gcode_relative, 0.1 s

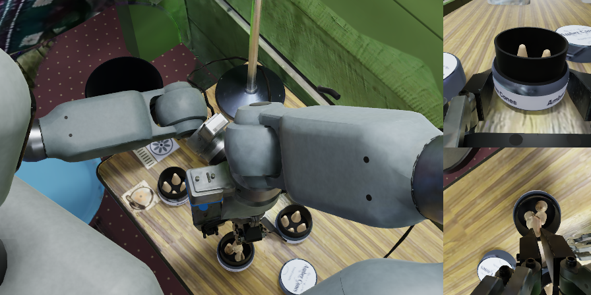R 261 -113 88, -11 1 -99, 68 73 -7, 8. L 360 -171 14, -16 -95 -27, -98 17 -1, 62. Camera 22 -237 960, 37 25 -89, 55 -83 0

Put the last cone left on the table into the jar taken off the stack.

T1 G91 G1 X-0.8 Y0.8 Z-4.6 A0.2 B0.0 C1.3 S0.9
T2 G91 G1 X0.0 Y0.0 Z0.0 A0.0 B0.0 C0.0 S54.9
